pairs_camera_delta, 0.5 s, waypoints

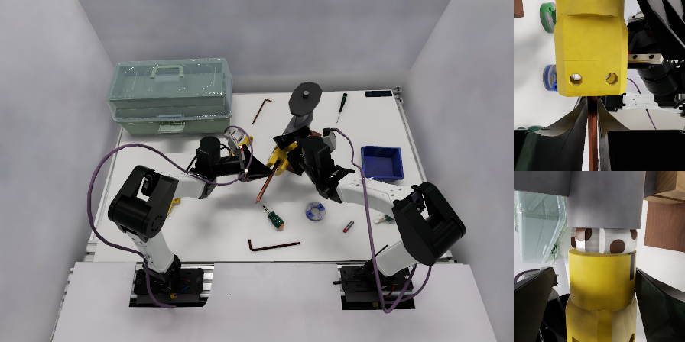R 86 -76 952, -29 -57 77, 48 61 63, 81. L 35 1 918, 96 -13 24, 18 -39 -90, 10. Camera 946, -2 -50 -87

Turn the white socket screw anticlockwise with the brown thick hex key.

R: position x=+3 y=+5 z=-5 rotation rx=-8.5 ry=+16.8 rz=-9.1 | L: position x=+0 y=+0 z=+0 grip=-10
